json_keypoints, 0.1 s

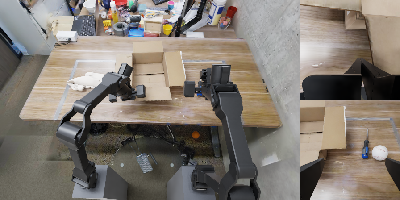R 351 -250 276, 75 -1 -66, 0 -100 0, 86. L 391 75 105, 26 -23 -94, 4 -97 25, 0. Camera -83 -30 854, 53 1 -85, 2 -100 0
{"right": {"points": [261.4, -249.4, 355.8, 351.4, -197.1, 276.0, 350.9, -303.1, 276.2]}, "left": {"points": [360.2, 102.6, 217.3, 391.7, 65.2, 107.3, 391.0, 84.6, 102.3]}}

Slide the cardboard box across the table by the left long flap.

{"right": {"points": [261.4, -249.4, 355.9, 351.4, -197.1, 276.1, 350.9, -303.1, 276.4]}, "left": {"points": [348.5, 67.7, 218.2, 381.1, 32.7, 107.7, 379.1, 51.9, 102.8]}}
